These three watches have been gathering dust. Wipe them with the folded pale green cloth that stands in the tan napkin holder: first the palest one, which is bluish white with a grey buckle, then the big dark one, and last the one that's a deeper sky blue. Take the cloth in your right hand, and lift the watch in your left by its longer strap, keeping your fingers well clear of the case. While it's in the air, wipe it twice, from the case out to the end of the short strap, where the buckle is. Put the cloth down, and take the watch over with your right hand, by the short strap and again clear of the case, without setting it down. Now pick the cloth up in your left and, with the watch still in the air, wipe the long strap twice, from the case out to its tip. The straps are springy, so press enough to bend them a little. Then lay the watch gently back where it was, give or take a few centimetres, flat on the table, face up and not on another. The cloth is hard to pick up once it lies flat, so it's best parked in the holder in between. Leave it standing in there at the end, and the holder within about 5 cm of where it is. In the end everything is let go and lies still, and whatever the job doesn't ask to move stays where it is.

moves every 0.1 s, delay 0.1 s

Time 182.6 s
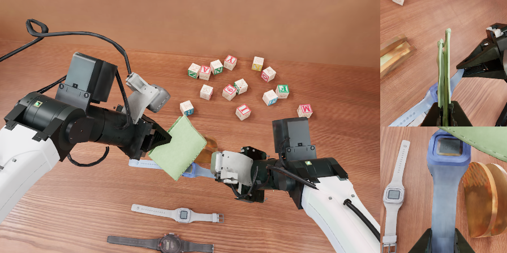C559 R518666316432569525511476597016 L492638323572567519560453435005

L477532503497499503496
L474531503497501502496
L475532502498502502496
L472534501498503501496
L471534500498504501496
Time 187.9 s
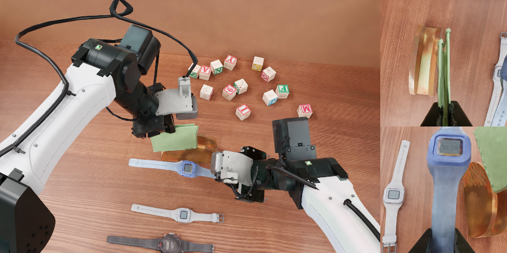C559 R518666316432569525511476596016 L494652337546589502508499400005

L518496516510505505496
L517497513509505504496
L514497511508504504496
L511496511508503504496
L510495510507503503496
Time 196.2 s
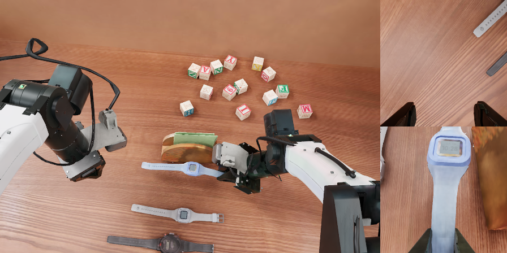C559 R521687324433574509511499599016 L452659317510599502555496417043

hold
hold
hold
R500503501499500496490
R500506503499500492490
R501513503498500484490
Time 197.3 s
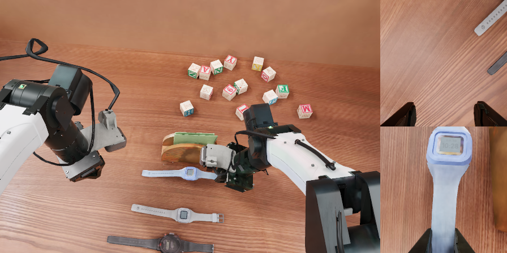C559 R521694325454589503508501600016 L451659317509600502556497417043

R509517501498503481490
R508510501500503487490
R506504501501503492490
R504502501501502494490
R502502500501501495523
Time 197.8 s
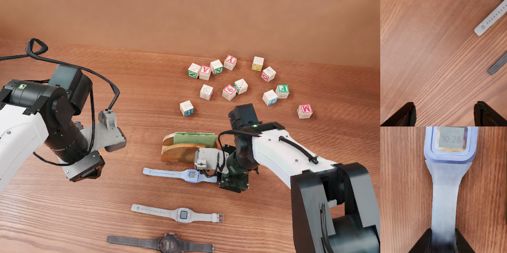C559 R522698325469595501510502600016 L451659317509600502556497417043

R501501500501501496523
R501501500501501497517
hold
hold
hold
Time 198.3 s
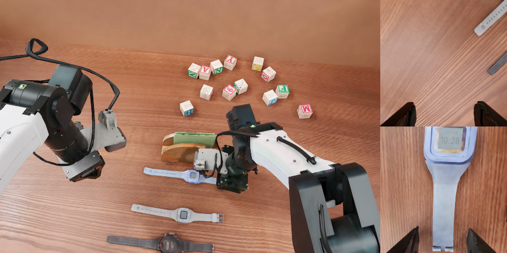C559 R523699325473596501511502599037 L451659317509600502556497417043

R500492497
R501484495499500500500
R503466496
R504449502
R513437511507500502500
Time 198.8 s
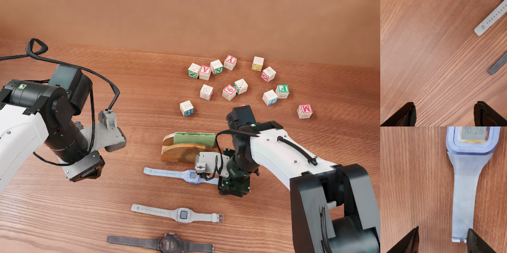C559 R524696321475597495511508599037 L451659317509600502556497417043

R523437512508500502500
R536442509507499502500
R544446507506498502500
R547447506506497502500
R546446505507496502500
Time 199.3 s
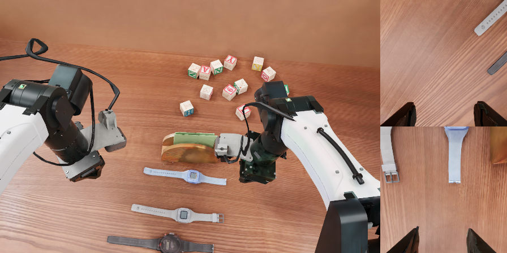C559 R536675322475597496514508599037 L451659317509600502556497417043

R529461506508496503500
R513476506508495503500
R503487503505496502500
R500490501504497502500
R500490501504498502500
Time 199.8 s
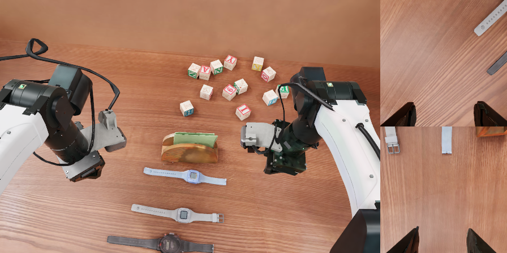C559 R546666323475597499513505599037 L451659317509600502556497417043

R500490502504498502500
R499490501503498502500
R499492501502499502500
R500495501
hold
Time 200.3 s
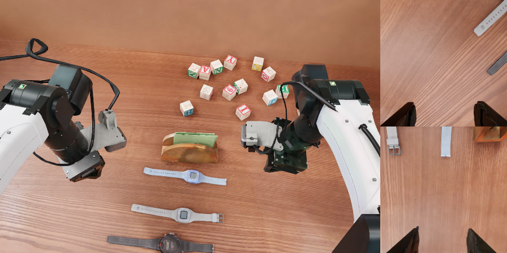C559 R545664323473596501510502599037 L451659317509600502556497417043

hold
hold
hold
hold
hold
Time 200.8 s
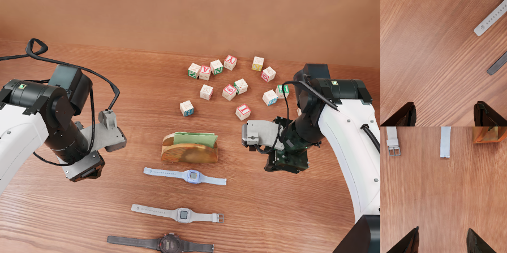C559 R545663323473596501510502599037 L451659317509600502556497417043

hold
hold
hold
hold
hold
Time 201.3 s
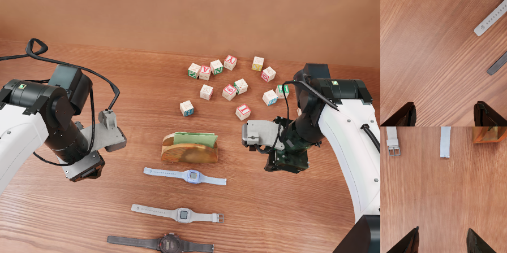C559 R545663323473596501510502599037 L451659317509600502556497417043

hold
hold
hold
hold
hold
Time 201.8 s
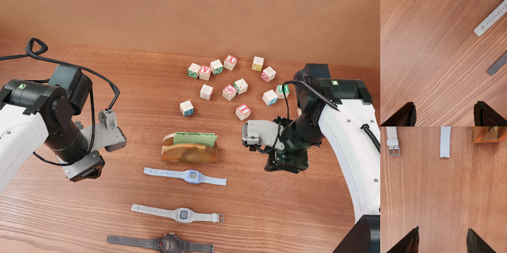C559 R545663323473596501510502599037 L451659317509600502556497417043

done
